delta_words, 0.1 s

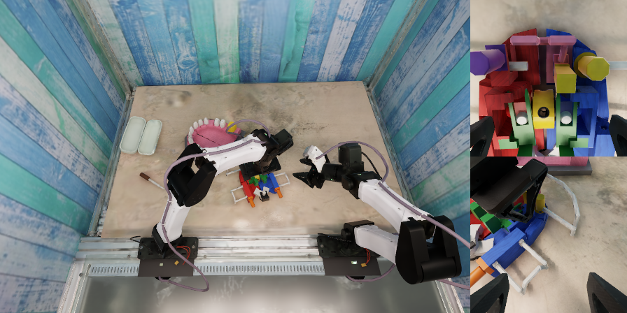R 212 823 427, -72 55 42, 51 0 86, 59. L 66 865 437, -5 98 17, 95 -1 32, 90. Camera 924, -2 86 50, 100 2 0

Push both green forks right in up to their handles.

R tipaway 0 open 1 L left 5 down 11 tipaway 0 open 1
